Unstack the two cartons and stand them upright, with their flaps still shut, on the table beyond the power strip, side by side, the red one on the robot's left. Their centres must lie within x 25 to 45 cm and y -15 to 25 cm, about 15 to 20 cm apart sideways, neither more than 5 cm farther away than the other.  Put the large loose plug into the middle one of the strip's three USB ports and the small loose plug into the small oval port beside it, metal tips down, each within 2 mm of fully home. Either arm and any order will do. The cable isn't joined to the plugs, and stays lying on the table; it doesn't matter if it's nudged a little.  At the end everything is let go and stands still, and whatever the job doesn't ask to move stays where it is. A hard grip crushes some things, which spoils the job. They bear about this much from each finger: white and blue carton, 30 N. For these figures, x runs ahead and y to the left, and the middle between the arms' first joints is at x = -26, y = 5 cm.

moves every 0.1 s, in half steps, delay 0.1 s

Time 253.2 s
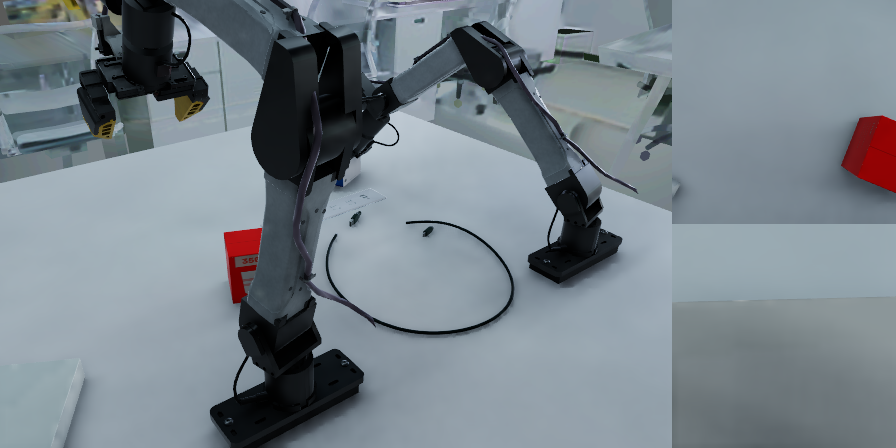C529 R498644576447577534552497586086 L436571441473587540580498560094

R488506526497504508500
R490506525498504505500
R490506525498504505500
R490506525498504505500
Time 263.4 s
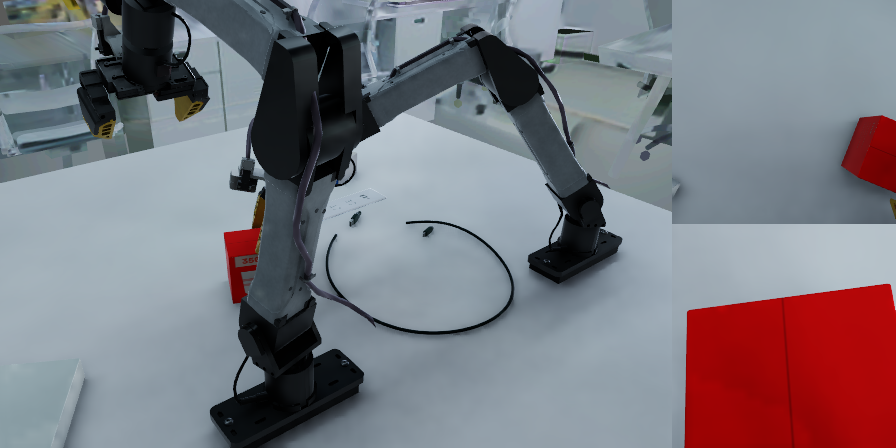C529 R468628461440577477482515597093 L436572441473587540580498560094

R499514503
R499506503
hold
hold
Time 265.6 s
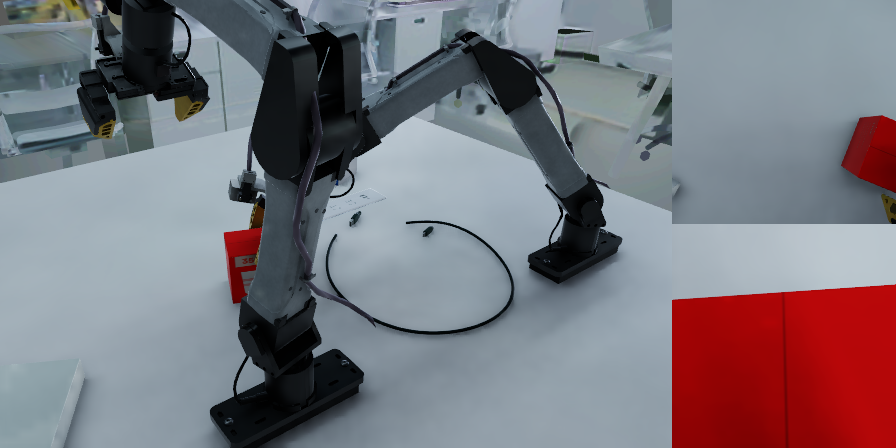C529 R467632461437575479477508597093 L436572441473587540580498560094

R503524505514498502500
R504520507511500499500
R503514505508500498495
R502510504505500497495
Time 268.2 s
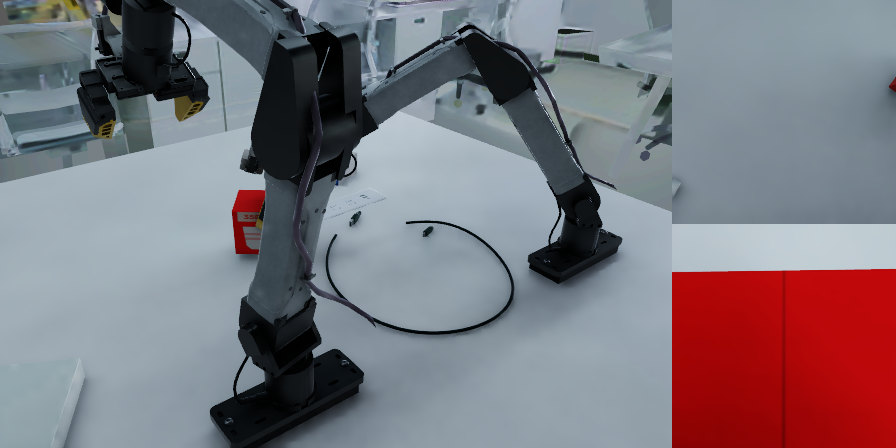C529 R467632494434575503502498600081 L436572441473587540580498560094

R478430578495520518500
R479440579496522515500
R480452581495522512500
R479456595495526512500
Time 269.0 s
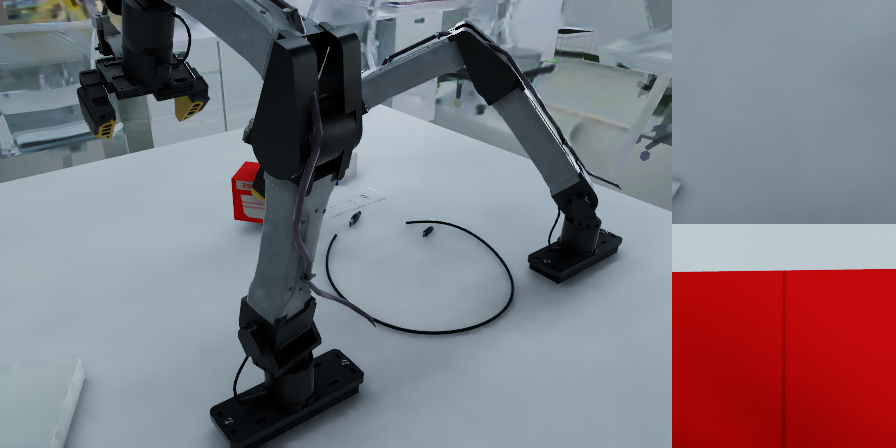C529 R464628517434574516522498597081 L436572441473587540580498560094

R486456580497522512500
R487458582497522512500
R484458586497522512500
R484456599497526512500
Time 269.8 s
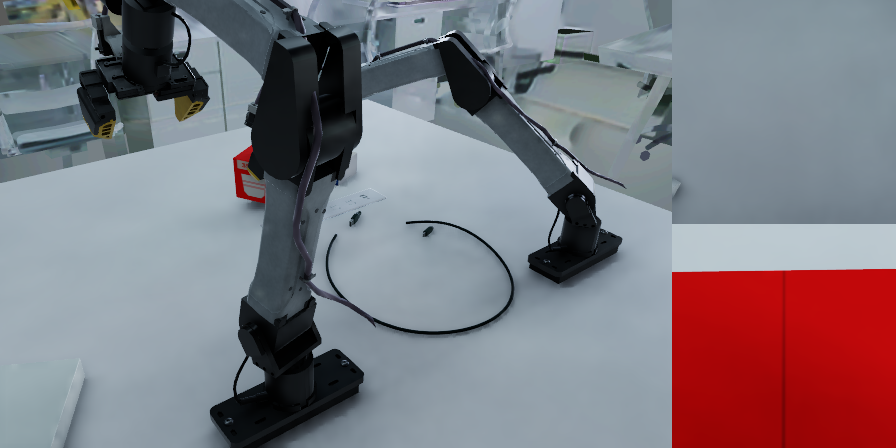C529 R463628540439574529541499591081 L436572441473587540580498560094

R491464578500520513500
R495480558498516510500
R495490540496512506500
R493496530496510506500
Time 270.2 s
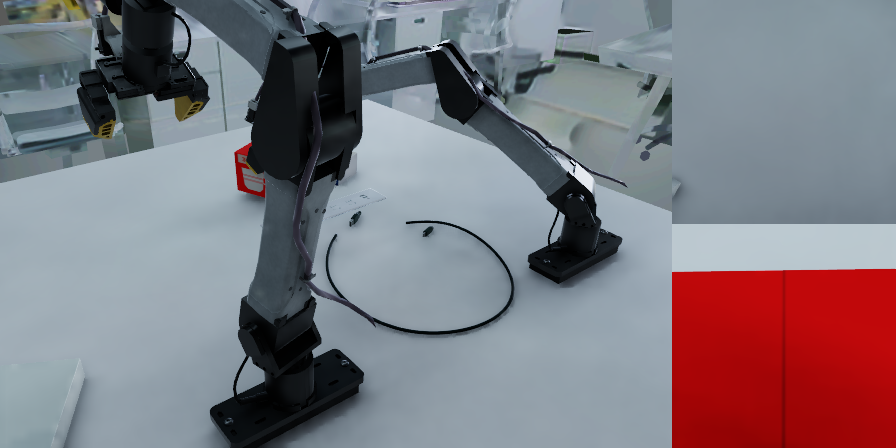C529 R462630550442575534549498587081 L436572441473587540580498560094

R493496532496510506500
R494488534497510508500
R495476531498508510500
R500482527499508507500
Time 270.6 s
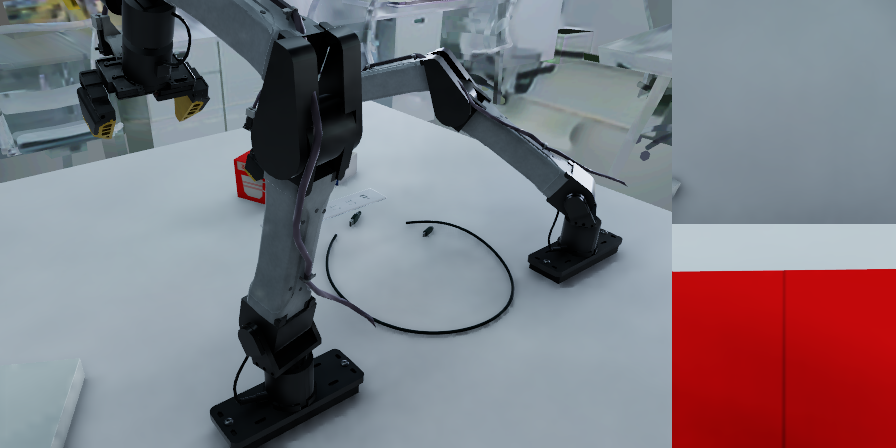C529 R462635551444576534550499587081 L436572441473587540580498560094

R501488524498506505500
R501494524498506505500
R502500523497506504500
R502506523496506502500
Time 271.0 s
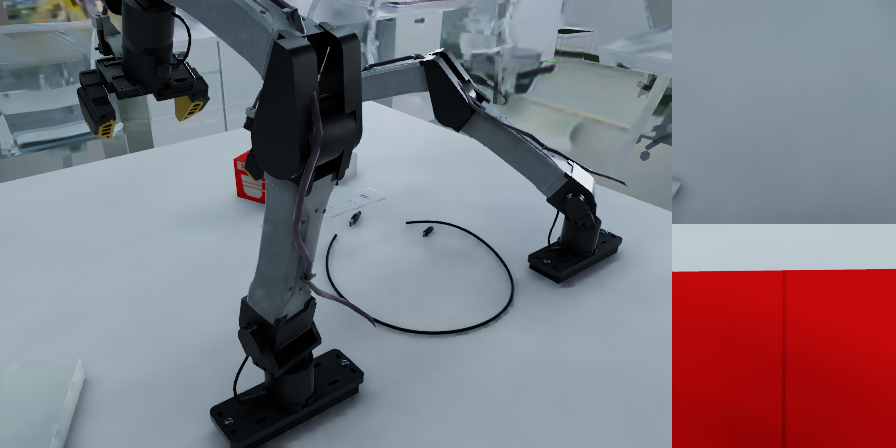C529 R461635551444576534550499586081 L436572441473587540580498560094

R502506523496506502500
R503506521496506502500
R505506520496506502500
R506506522496506502500
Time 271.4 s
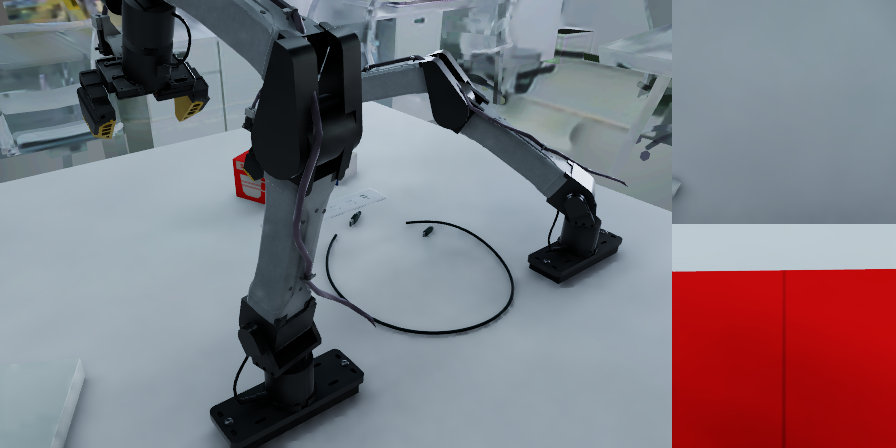C529 R461635551444576534551499586081 L436572441473587540580498560094

R506506522496506502500
R505506520496506502500
R506506517496506502500
R507504514
R505504511
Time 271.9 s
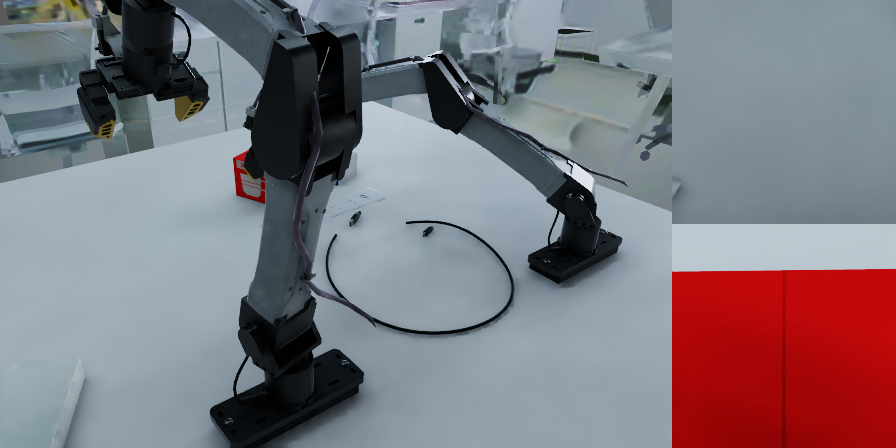C529 R461635553444576534552501585081 L436572441473587540580498560094

R504504507
R503504505
R504504503
R504504503
R504504503
R504504503
R504504503
R504504503
R504504503
R504504503
R503504501
R503504501
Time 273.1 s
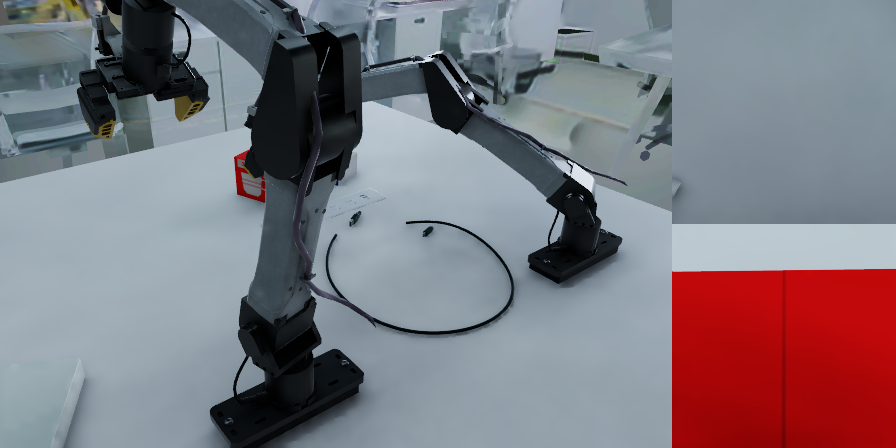C529 R461635554444575534553501585081 L436572441473587540580498560094

hold
R502504499
R502504499501498497514
R502504499501498497513
R500500496500498500508
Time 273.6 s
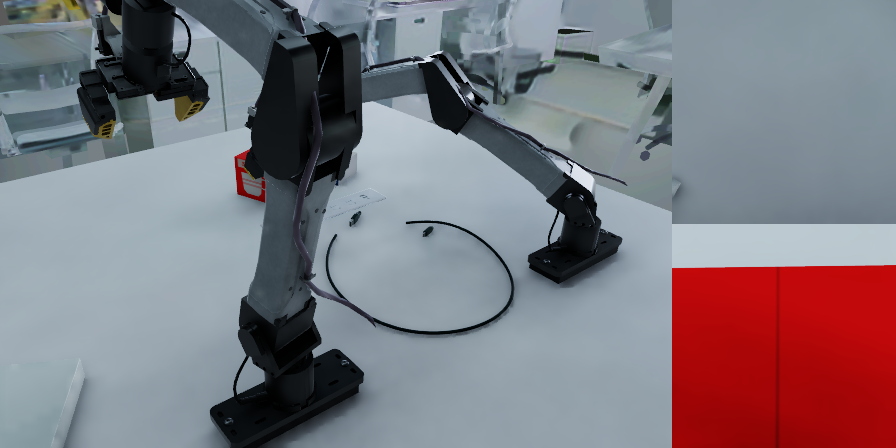C529 R462637555446576535554500584089 L436572441473587540580498560094

R491482487500496504500
R483468484499494507500
R481464485500494509500
R480438487503496514500
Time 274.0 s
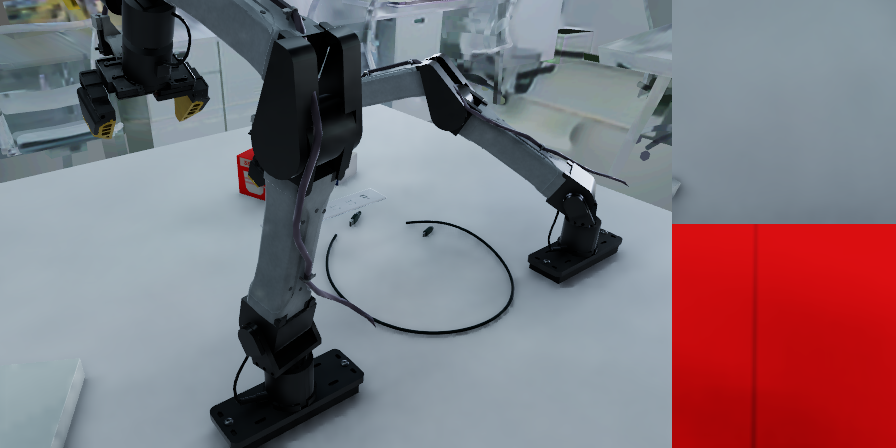C529 R464640556448578535555498584093 L436572441473587540580498560094

R482414491504496518500
R484392494506498522500
R486370494507498523500
R488358493508498525500
R489358492508498525500
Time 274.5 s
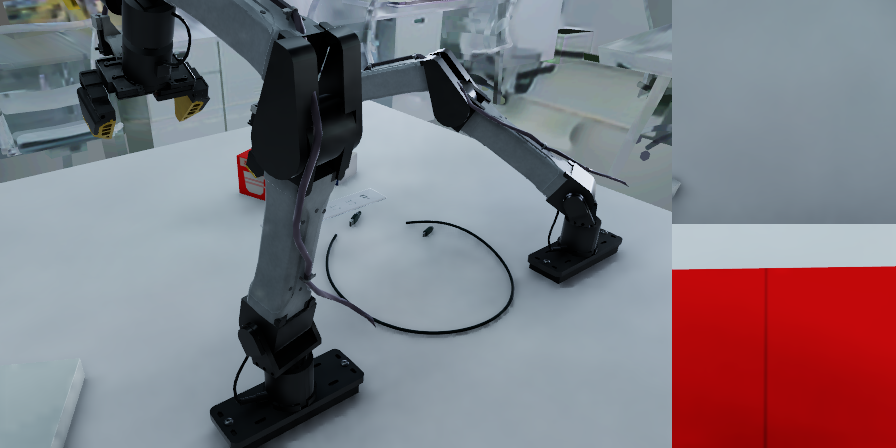C529 R463633556445575537555499584093 L436572441473587540580498560094

R519372475505496515500
R544384458502494508500
R563410447503484501495
R568432442506476495495
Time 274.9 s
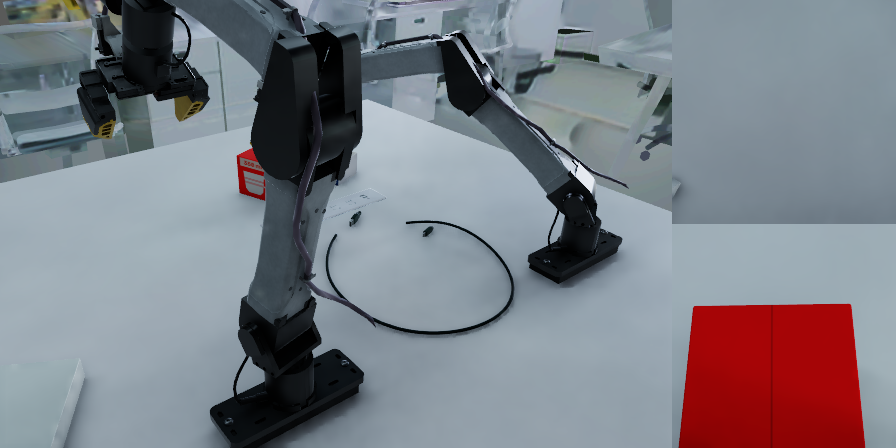C529 R468620554442572538554499584092 L436572441473587540580498560094

R551454453506476495500
R549476454507470492493
R556490450510464488495
R544486458509468491500
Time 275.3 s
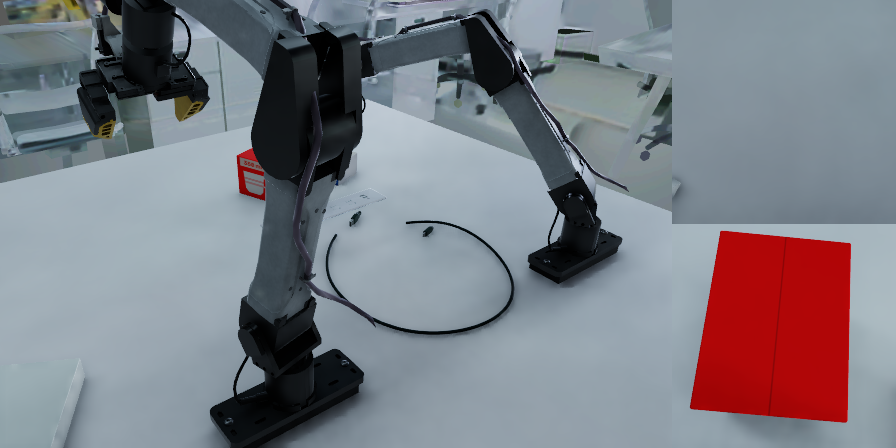C529 R478618547444576533544494589084 L436572441473587540580498560094

R545478460510464493493
R552480457511462490495
R543478461508468494500
R546480462510466493492
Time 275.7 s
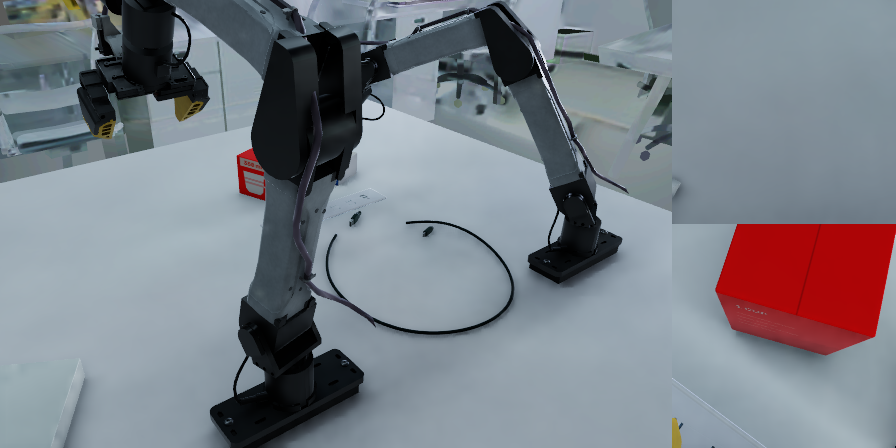C529 R487621541447580527528487595077 L436572441473587540580498560094

R557488457510462488495
R547488464509468491500
R550488462508466489492
R559494460509462487491
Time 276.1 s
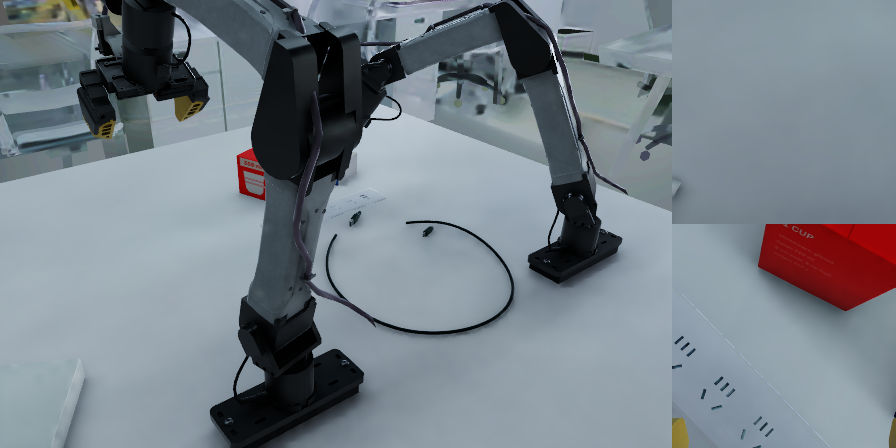C529 R495623536450584522511481598070 L436572441473587540580498560094

R550490465506468490495
R551492464509466491493
R559496460508464489495
R550494465506470490500
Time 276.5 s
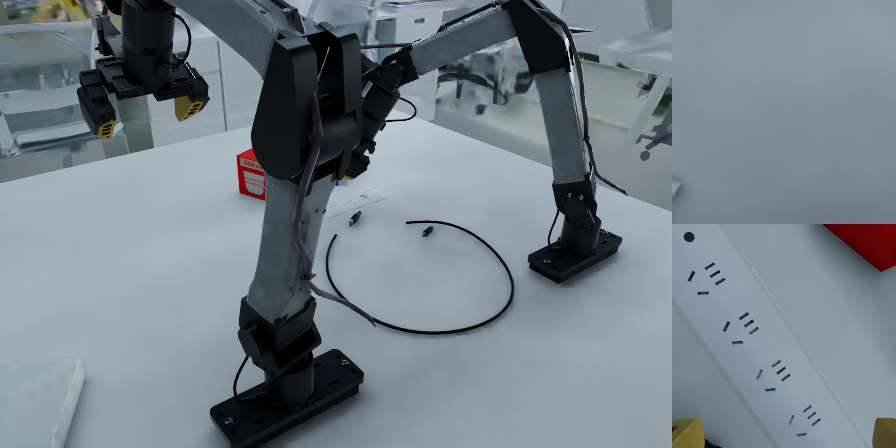C529 R504626531456588518494477597059 L436572441473587540580498560094

R551494464508466489493
R558500458509464487495
R550498462506468490500
R551498464508466489492
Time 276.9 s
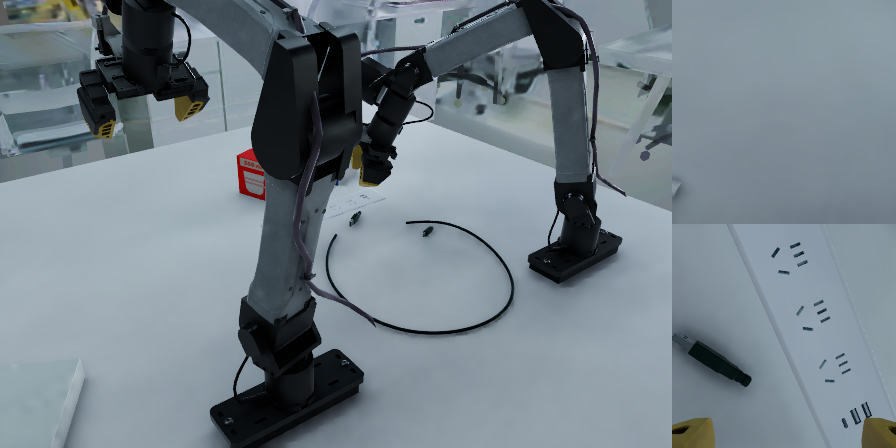C529 R514628526462591514476475594052 L436572441473587540580498560094

R559502458509464487495
R550500462506470490500
R550502462508466489492
R559506460511464486495
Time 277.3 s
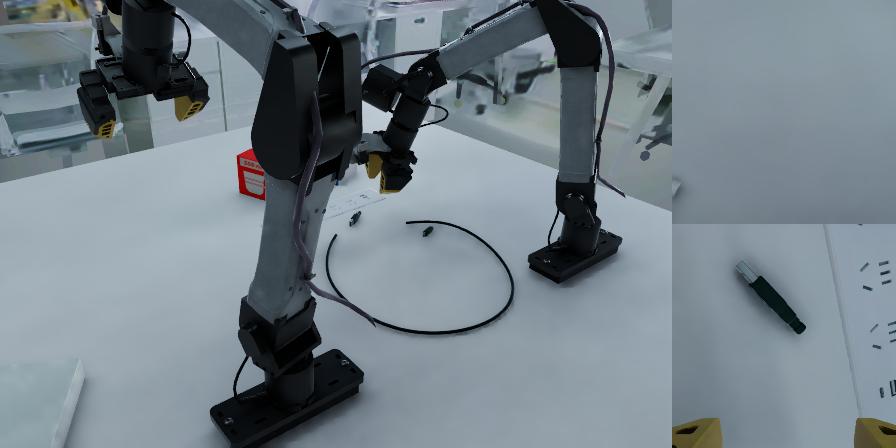C529 R523631521468594511460475588045 L436572441473587540580498560094

R552504466509470487495
R554506465511468486492
R560508464512466483495
R553506467509470487500
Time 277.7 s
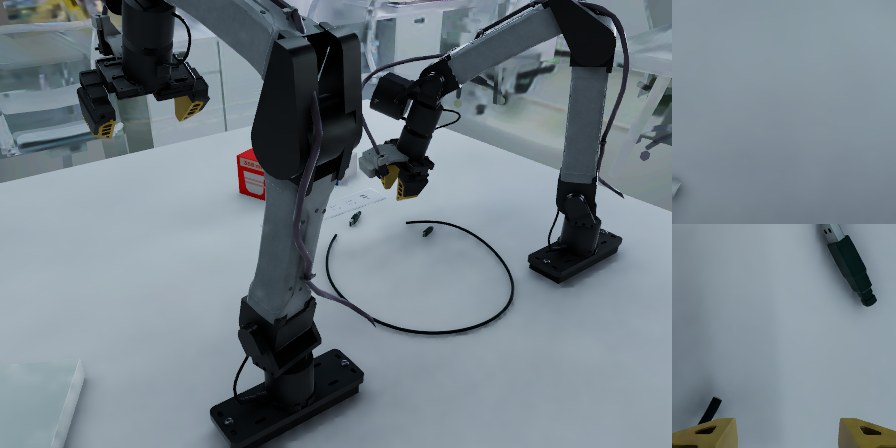C529 R531634516475596510445477580034 L436572441473587540580498560094

R549506472510470488492
R548508474510472488495
R550510471509472487495
R539506479506480490500
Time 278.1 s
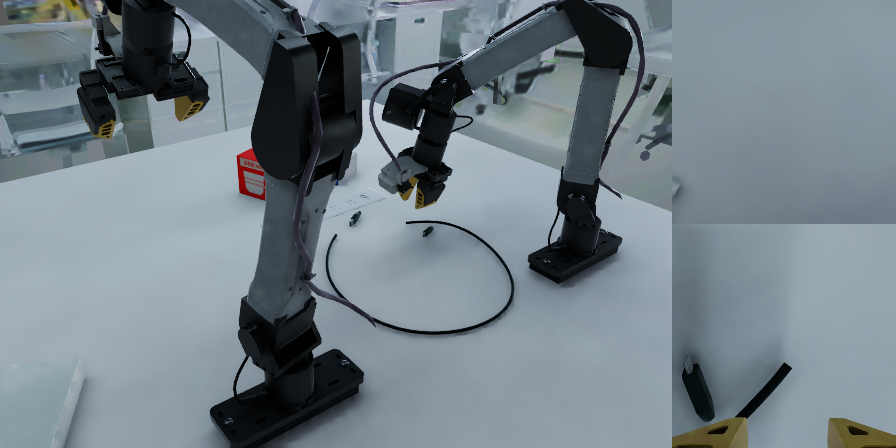C529 R540636511481598510431480570028 L436572441473587540580498560094

R528508484505486491500
R523512489502490490500
R521516488499492489500
R520518490499494489500
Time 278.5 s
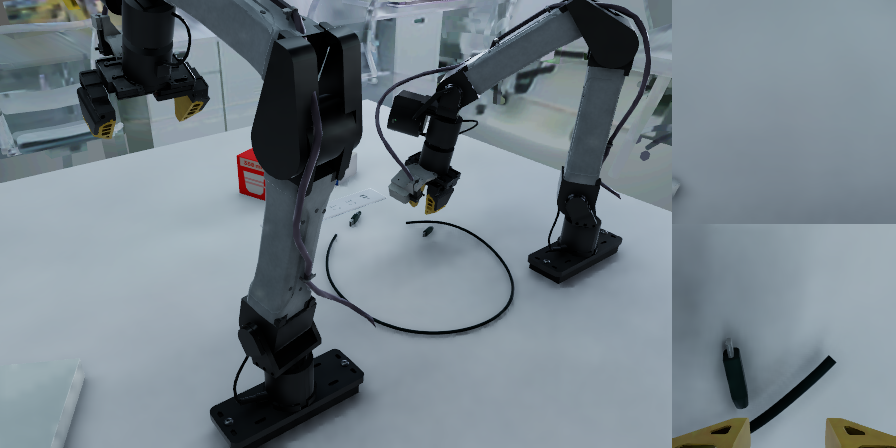C529 R543638509485598511426482564026 L436572441473587540580498560094

R521520488499494489500
R522524487498494487500
R522526487498496487500
R522524489496496487500
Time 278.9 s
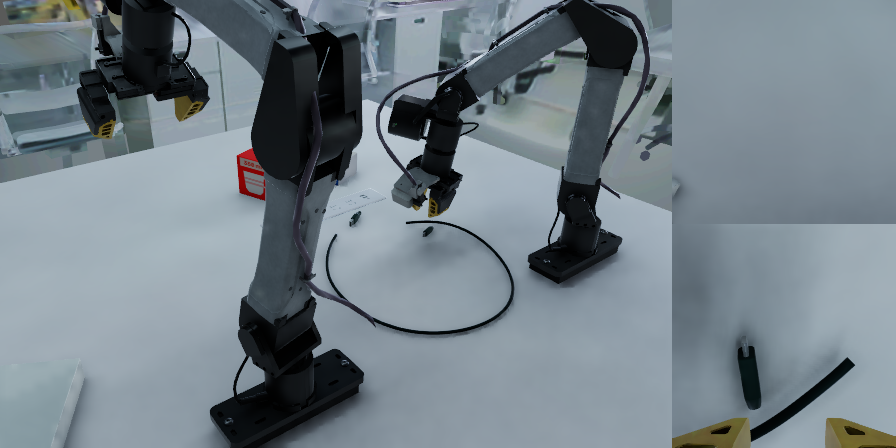C529 R545640508488599510424484563026 L436572441473587540580498560094

R518520491497496490500
R513514491498498492500
R512510492497498495500
R510508493
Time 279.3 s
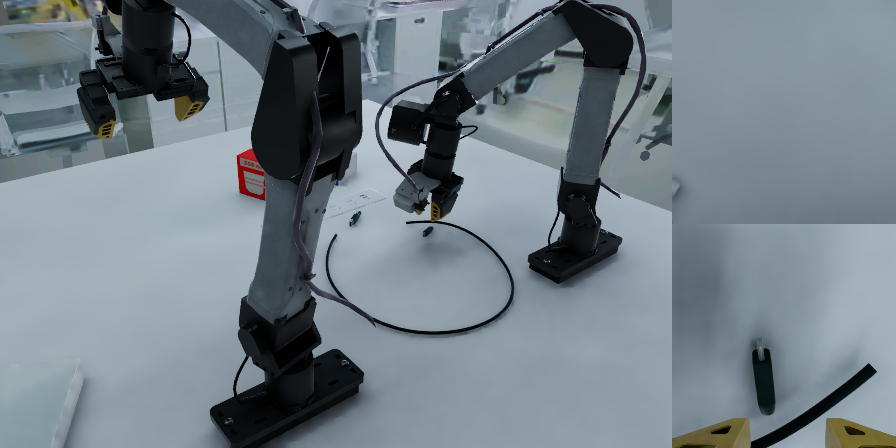C529 R546641508491599510423487562026 L436572441473587540580498560094

R510508493
R510508493
R510508493
R506506495
R503504496
R502502499
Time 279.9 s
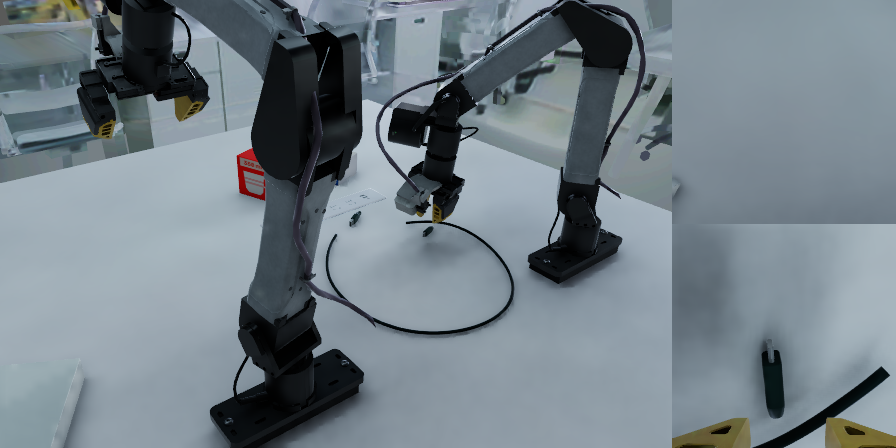C529 R547642507492599509422488562026 L436572441473587540580498560094

hold
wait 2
R499512498499498494514
R499520494497496490514
R497520495497496490507
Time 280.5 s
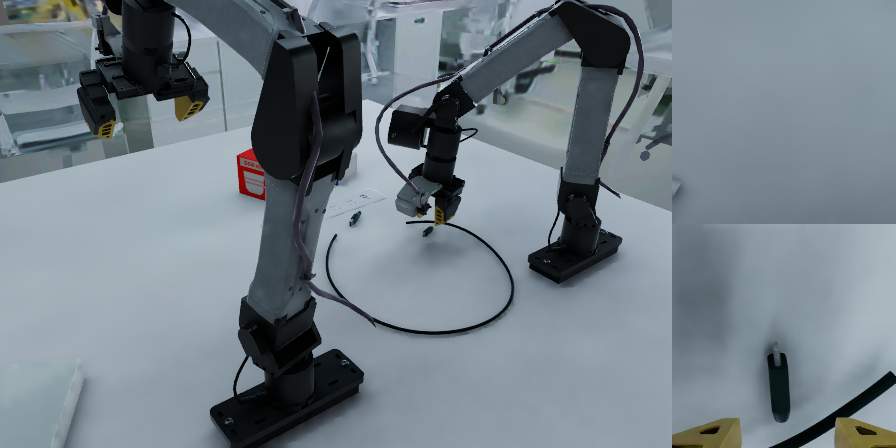C529 R548644507495600508421491561036 L436572441473587540580498560094

R490512498500496496500
R485508501501496497500
R483506502
R479504503500498500500
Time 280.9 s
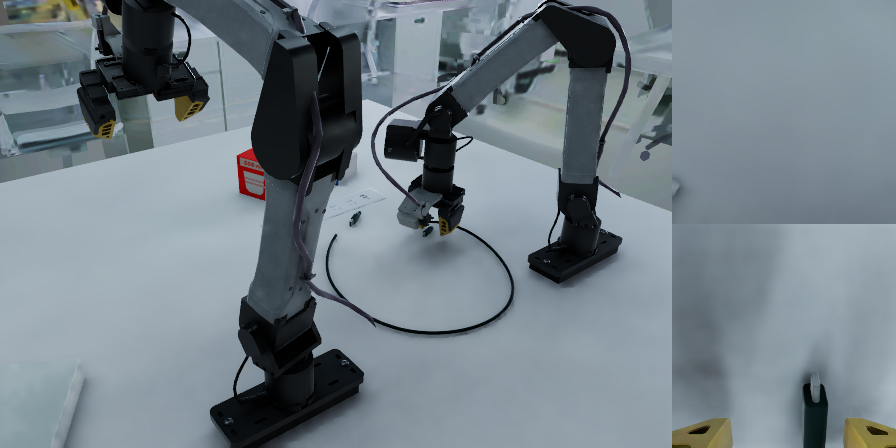C529 R549648505502600506420498559039 L436572441473587540580498560094

R478504504500498500500
R475504503500498500500
R474498506
R476498505
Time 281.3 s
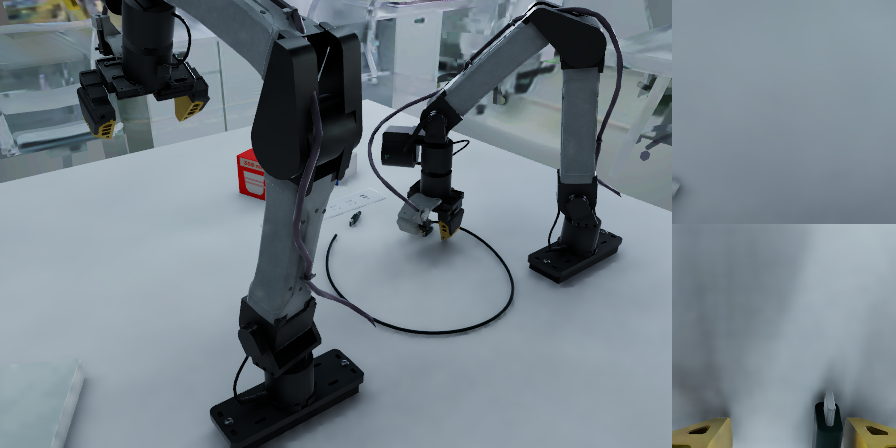C529 R550650505506600506419501559039 L436572441473587540580498560094

R478498506
R478498506
R478498506
R478498504
R482498504
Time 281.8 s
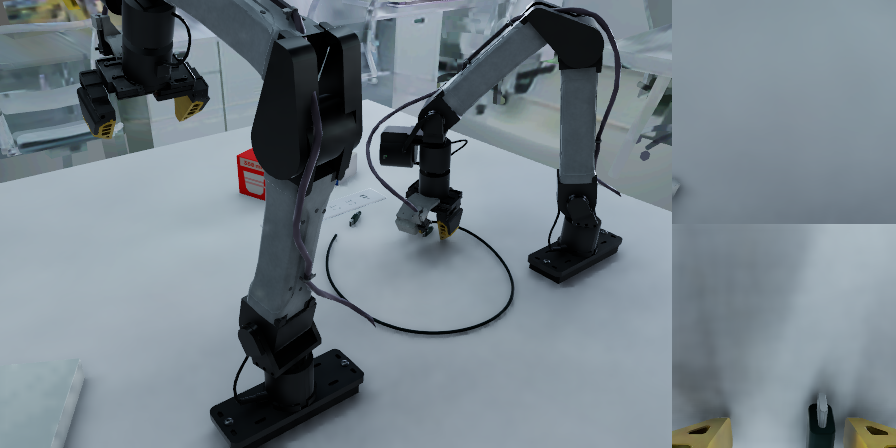C529 R549650505506600506419501558039 L436572441473587540580498560094

R484498503
R484498503
R487498502
R489498501
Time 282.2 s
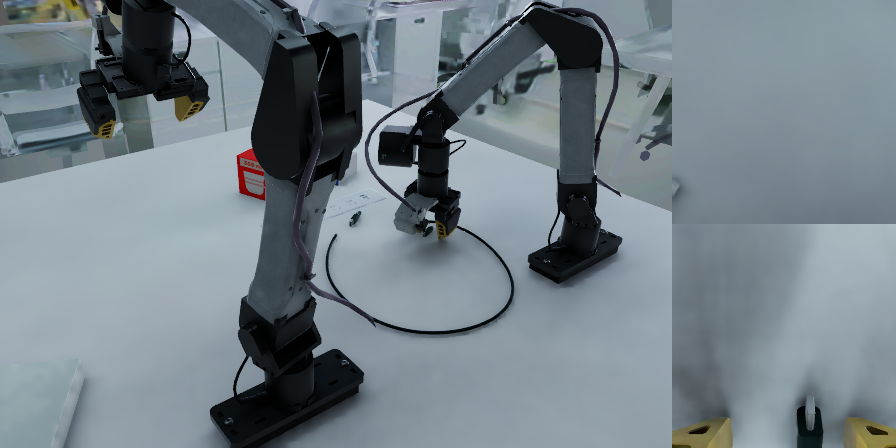C529 R548650505505600506419501558039 L436572441473587540580498560094

R492498502
R494498501
R496498500
R497498499
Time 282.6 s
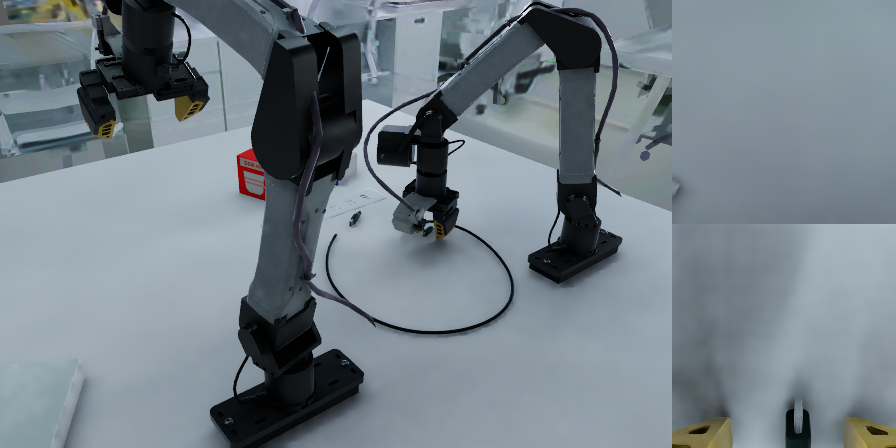C529 R547650506504600506419500558039 L436572441473587540580498560094

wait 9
R497498499500500500495
R497498499500500500495
R498498501500500500490
R501498502500502500490
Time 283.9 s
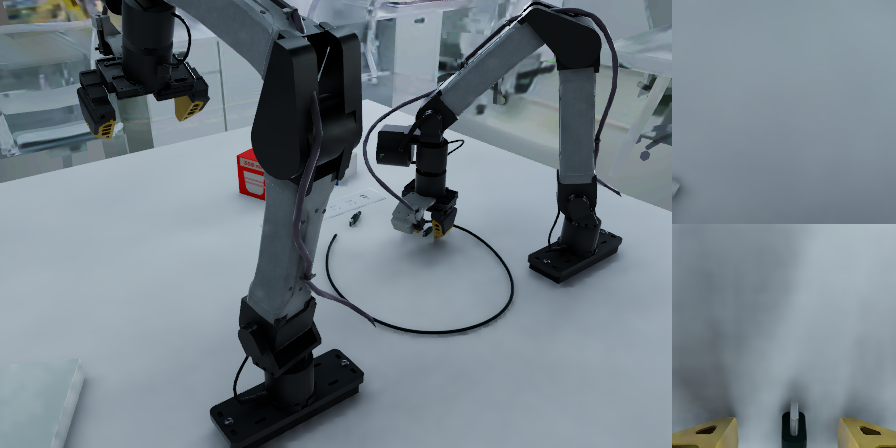C529 R547650505504600506419500558033 L436572441473587540580498560094

R501500502500502500490
R501500502500502500490
R503500501500502500490
R501500502500502500490
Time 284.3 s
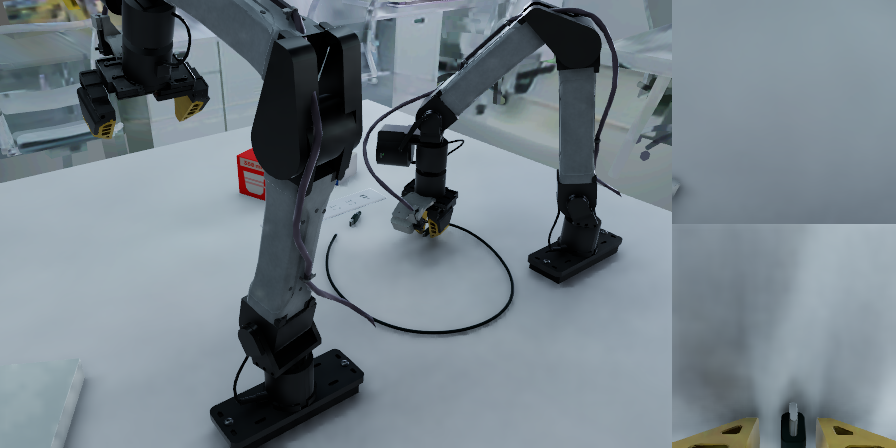C529 R547650505504600506419500558017 L436572441473587540580498560094

R501500502500500500492
R500500500500500500494
R502500499500500500495
R500500500500500500495
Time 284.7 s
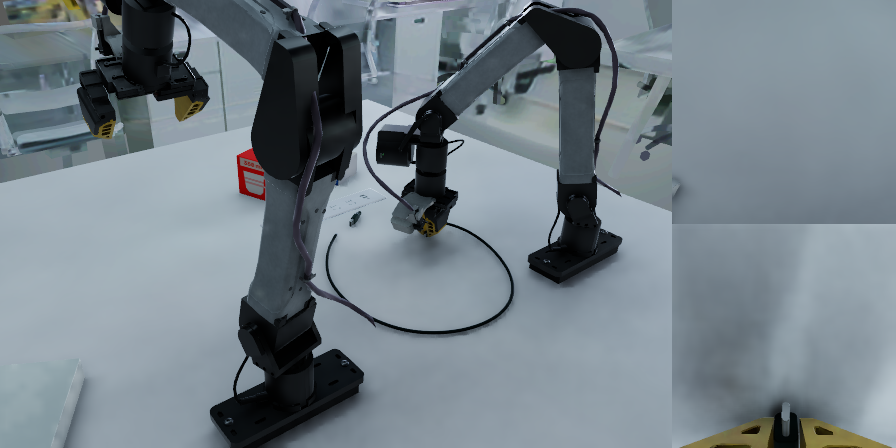C529 R547650505504600506419500558007 L436572441473587540580498560094

R502500499500500500495
R502500499500500500505
R487464504505500515500
R473428509510500529500
R469422524509512531500
